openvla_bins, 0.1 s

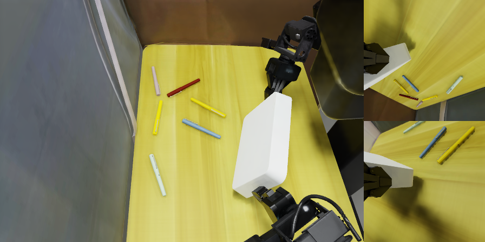R 267 -64 905, -26 87 41, 92 10 37, 0. L 192 179 742, -26 -15 95, -50 -83 -26, 0. Camera 854, 0 -55 -84

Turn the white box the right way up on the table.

131 130 126 126 134 126 0 131 130 127 129 131 123 0
